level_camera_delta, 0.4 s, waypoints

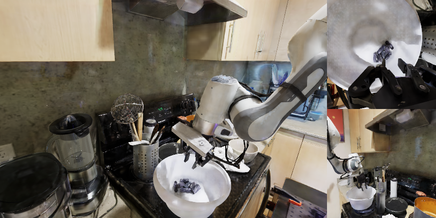R 116 388 542, -15 97 17, -69 -23 69, 33. Camera 548, 1 31 95, 100 -3 0

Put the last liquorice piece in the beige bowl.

R479518494501502500499
